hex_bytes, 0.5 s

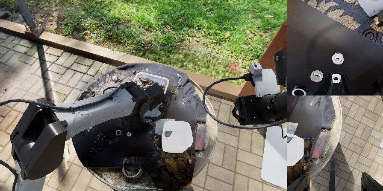R 277 438 241, -2 91 41, 100 -2 9, 59. L -25 658 271, -1 100 -1, 64 0 -76, 11. Camera 696, 0 83 56, 100 0 0

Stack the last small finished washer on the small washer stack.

800800800800800800633877820894800800800F44
